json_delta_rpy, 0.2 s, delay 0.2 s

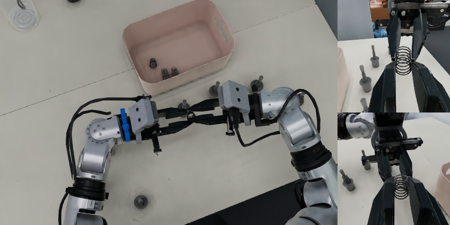R 297 -109 171, 27 92 -28, 96 -28 -2, 15. L 299 -97 156, -12 -99 -6, -99 12 2, 17. Camera 73 17 954, 29 -10 -95, -32 -95 0

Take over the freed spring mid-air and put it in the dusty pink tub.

{"right": {"position": {"x": 0.8, "y": 0.3, "z": 0.6}, "rotation": {"roll": -0.2, "pitch": -0.3, "yaw": -0.2}, "grip": 0.05}, "left": {"position": {"x": 1.0, "y": 1.9, "z": -0.4}, "rotation": {"roll": 0.1, "pitch": 0.1, "yaw": 0.2}, "grip": 0.42}}
